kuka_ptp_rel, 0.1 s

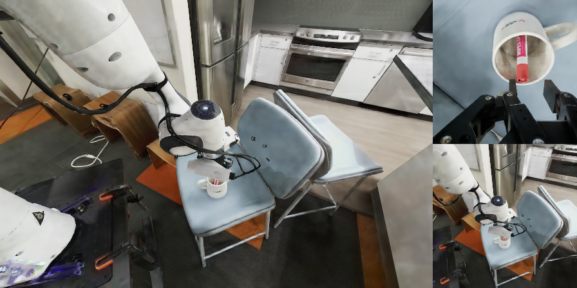R joints -11 32 13 -131 14 171 -63, 554 31 158, 15 15 -98, -73 68 0, 38. Camera 390 -323 695, 30 64 -71, 90 -44 -1

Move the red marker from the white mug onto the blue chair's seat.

PTP_REL {A1 -0.15, A2 1.37, A3 0.02, A4 0.49, A5 -0.19, A6 0.81, A7 0.09}
GRIP(37.6)
